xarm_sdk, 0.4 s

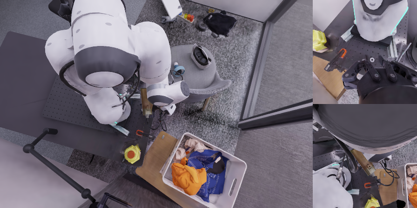R 131 52 154, -55 -22 -80, -37 93 0, 45. Camera 266 -134 1094, -7 24 -97, 96 26 0
arm.set_servo_cartesian([130.9, 51.6, 153.5, -180.0, -36.5, -158.4])
arm.set_gripper_position(436)

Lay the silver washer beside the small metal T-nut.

arm.set_servo_cartesian([130.5, 50.2, 148.0, -180.0, -36.6, -158.4])
arm.set_gripper_position(329)
